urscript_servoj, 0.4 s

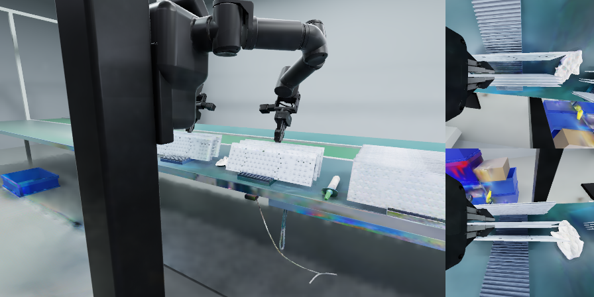R joints -92 -49 113 -98 -23 46 84, 363 -273 140, -51 1 -86, 86 -3 -51, 10. L joints -90 48 -110 -95 22 48 -84, 381 258 139, -48 -4 -87, -87 -7 49, 10. Camera -649 -621 321, 83 52 -21, 54 -84 0
servoj([-1.6019, -0.8570, 1.9745, -1.7076, -0.4012, 0.8008, 1.4604]) # right
rq_move(231) # right
servoj([-1.5777, 0.8342, -1.9213, -1.6559, 0.3857, 0.8374, -1.4676]) # left
rq_move(231) # left

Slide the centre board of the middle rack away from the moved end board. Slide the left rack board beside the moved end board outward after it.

servoj([-1.6073, -0.8583, 1.9795, -1.7157, -0.4060, 0.8000, 1.4705]) # right
rq_move(233) # right
servoj([-1.6174, 0.8302, -1.9719, -1.6694, 0.4320, 0.8369, -1.4483]) # left
